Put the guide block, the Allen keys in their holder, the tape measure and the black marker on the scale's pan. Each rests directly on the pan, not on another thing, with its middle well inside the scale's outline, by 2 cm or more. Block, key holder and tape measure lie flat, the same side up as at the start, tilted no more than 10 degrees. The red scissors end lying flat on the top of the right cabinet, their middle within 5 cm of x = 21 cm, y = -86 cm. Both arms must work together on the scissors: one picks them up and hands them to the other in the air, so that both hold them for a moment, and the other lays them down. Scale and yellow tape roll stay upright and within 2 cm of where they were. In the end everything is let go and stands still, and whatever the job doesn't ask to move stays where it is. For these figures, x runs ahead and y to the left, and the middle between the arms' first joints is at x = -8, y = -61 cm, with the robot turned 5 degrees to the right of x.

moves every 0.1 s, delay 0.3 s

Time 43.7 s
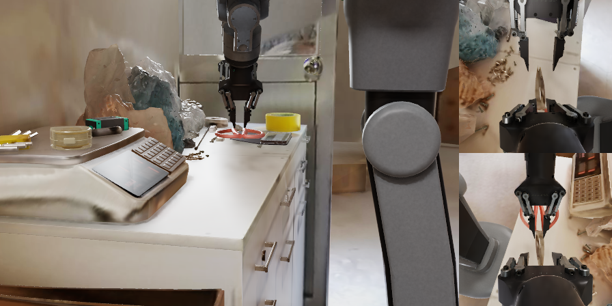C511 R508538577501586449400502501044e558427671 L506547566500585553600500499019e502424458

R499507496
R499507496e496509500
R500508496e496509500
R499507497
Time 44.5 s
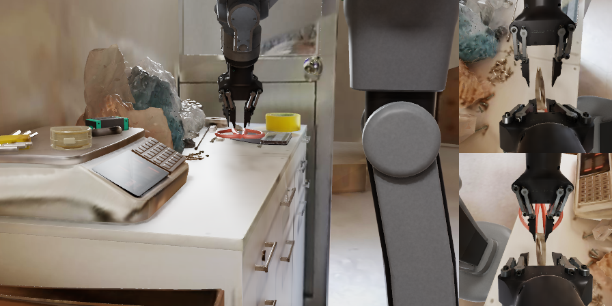C511 R508545573502586448400501499044e552432669 L506547566500585552600500500019e502424458

R499502500501500500460
R499501500500500500468
R500501500500500500488
R500501500500500500488
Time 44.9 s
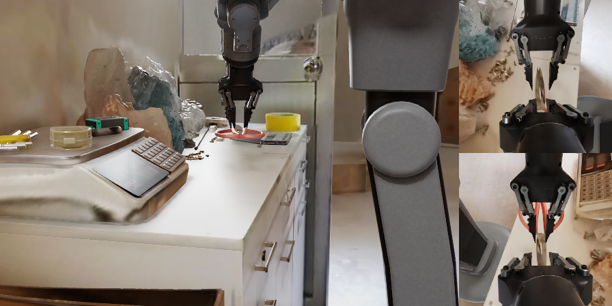C511 R508547572502586449400502499023e551433668 L506547566500585553600500499019e502424458

R500501500500500500488
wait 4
L499500501500500500518
L499500501500500500518
L500500500500500500516
L502500500500500499505
L502500500
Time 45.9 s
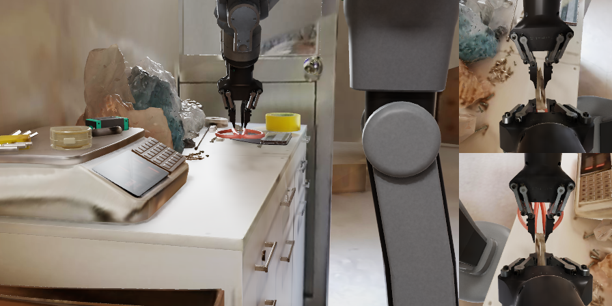C511 R507547572502586449400501499013e551433668 L505547566500585552600500500025e502424458

L502500500
L502500500
L503489498
L502477495
R501501513500498500490 L502473490
R503503525500496500490 L502475486
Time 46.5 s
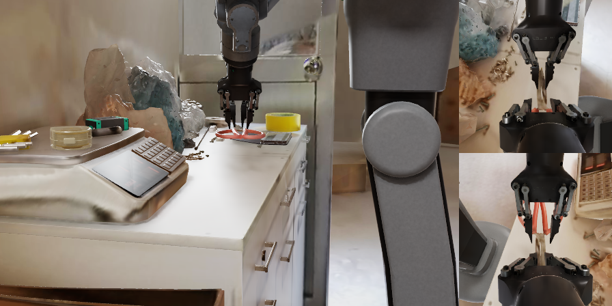C511 R508547572502586449400501499013e551433668 L505546565500585552600500500036e502423458

R501504533501496500490 L503481481e521481481
R502504533501496500490 L503484478e523482481
R501504534500496501490e520507513 L503488475
R502504535500496501490e521509513 L503490474
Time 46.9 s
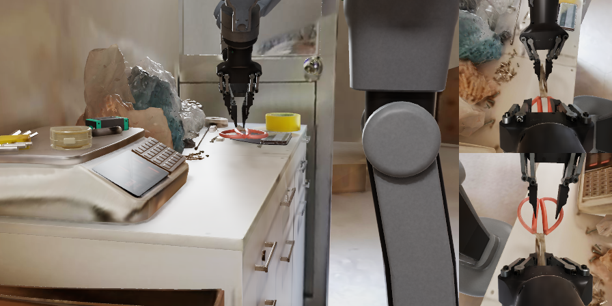C511 R509548578504586449400502495013e554433670 L505537561500585552600499500036e509417450

R502504533500497500490 L503495484
R502504532500496500490 L503498495
R502504534501496500490 L503500500e500489508
R502504535501496500490 L502500500e500488509
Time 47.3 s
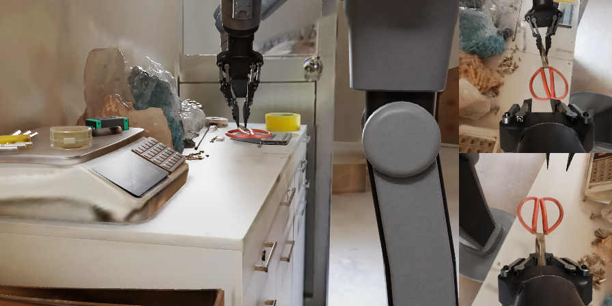C511 R510550592507586450401501488013e561434674 L505532551500585553600500500036e517413442

R502504534500496500490e516510508 L502501499
R502505535500496500490e517512508 L502501499
R502506533500496501490 L502500500
R501507533500496501490 L502500500
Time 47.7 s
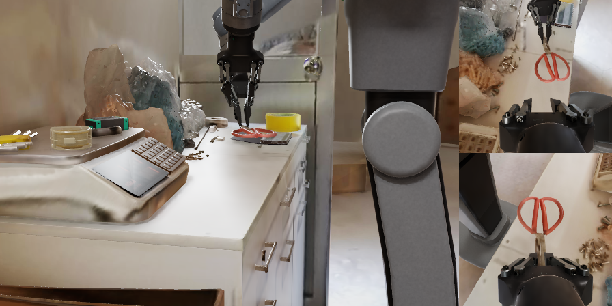C511 R512552606511587451402502481013e566435677 L505532551500585553600500500036e518410443

R502509532500496500490 L502500500e500493506
R503512532501497500490 L502500500e500493507
R502508520 L502501499
R502511515500498499490 L502501500
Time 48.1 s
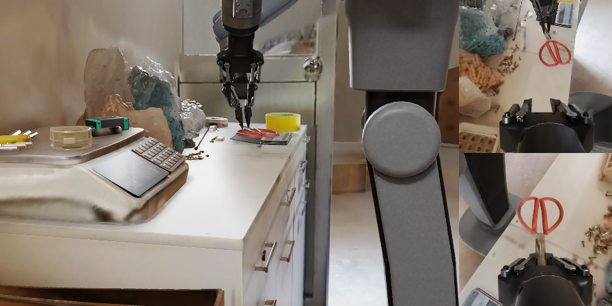C511 R513554619514587452404501474013e571439679 L505532551500585553600500500036e519410443

R502513514500497500490 L502501500
R502514515501498500490e500511501 L502500500
R502509509e501510501 L502500500
R500508504 L502500500
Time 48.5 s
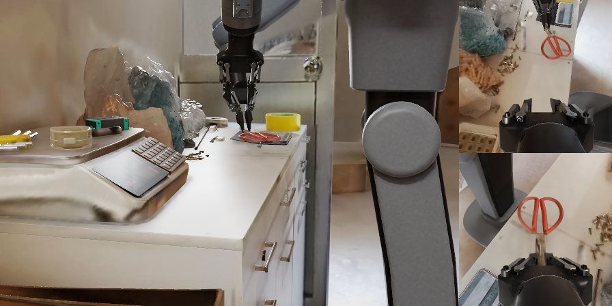C511 R514558628516587453405501470013e571440679 L505532551500585552600500500036e519408444

R499509502 L502501500
R499509501500499500490 L502501500
R500508500 L502500500e500496504
R500507500 L502500500e500495504
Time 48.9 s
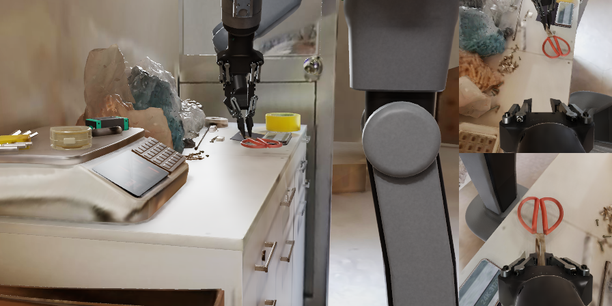C511 R514562632516587454405501469013e571443679 L505532551500585552600500500036e519408445

R500506500
R500506500 L502501500
R500506501 L502501500
R501504500 L502501500
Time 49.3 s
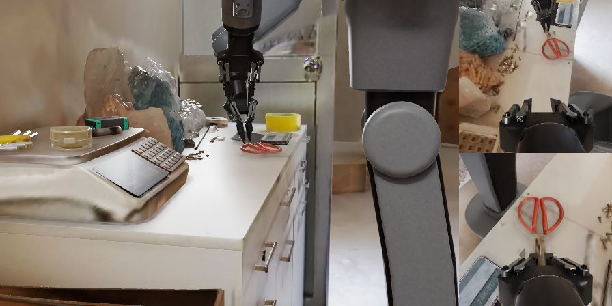C511 R514565632517587454405501468013e569444679 L505532551500585552600500500036e519407445

R501502500 L502501500
L502501500
hold
hold
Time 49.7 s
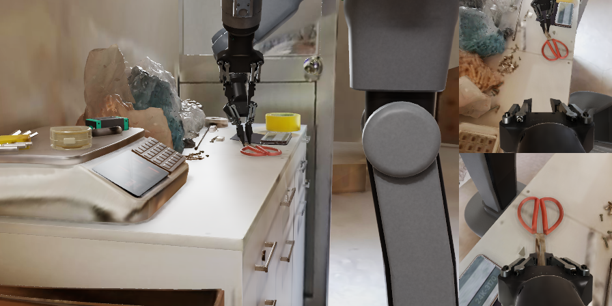C511 R514567632517587454405501468013e568445679 L505532551500585552600500500036e519407445

hold
R501501500500499500518
R500501500500499500518
R500500500500500500515
R500500500500500500505
R500499499
R500499500
R500500500
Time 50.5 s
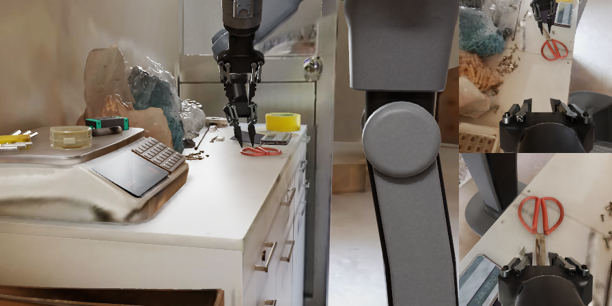C511 R514567632517587454406501467029e568445679 L505532551501585552600499500036e518407446

R499488501
R499475502
R494463507
R492458511
R489456516e518494505
R489457518e516496504
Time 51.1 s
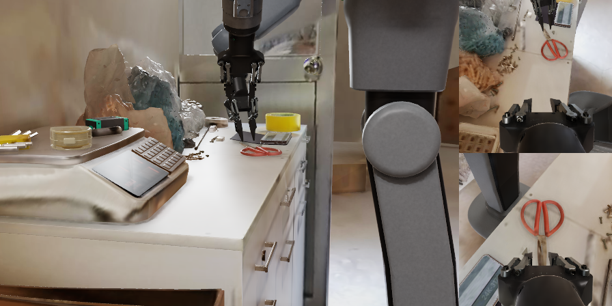C511 R515561633518587455406502467030e571443679 L505532551501585552600499500036e518407446

R491474511
R494490503
R499498499
hold
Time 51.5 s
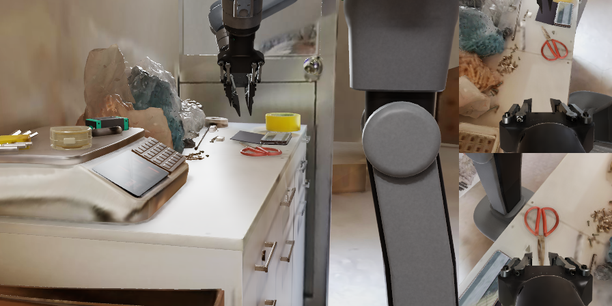C511 R512546640518587455406502467030e577440681 L505532551501585552600499500036e518407446

hold
hold
hold
hold
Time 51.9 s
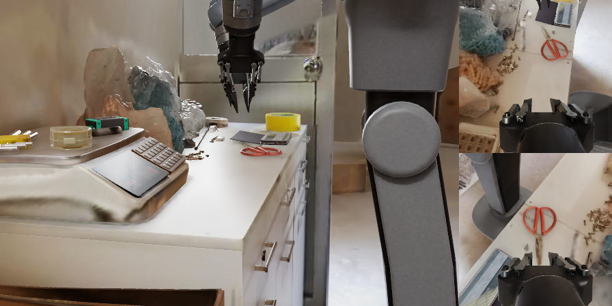C511 R511545640517587455406501467030e577440681 L505532551501585552600499500036e518407446

hold
hold
hold
hold
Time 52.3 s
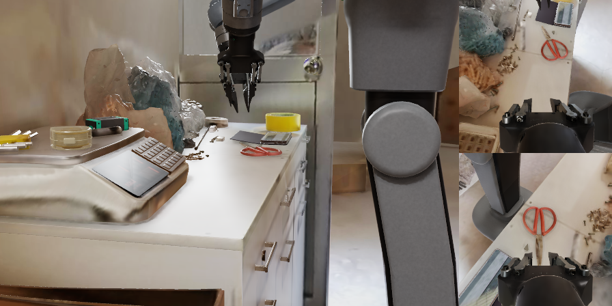C511 R511545640517587454406501467030e577440681 L505532551501585552600499500036e518407446

hold
hold
hold
hold
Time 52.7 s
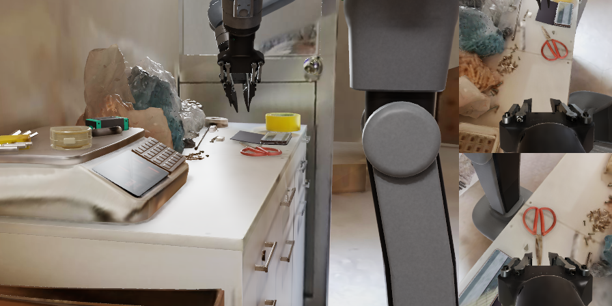C511 R511544640517587454406501467030e577439681 L505532551501585552600499500036e518407446

done
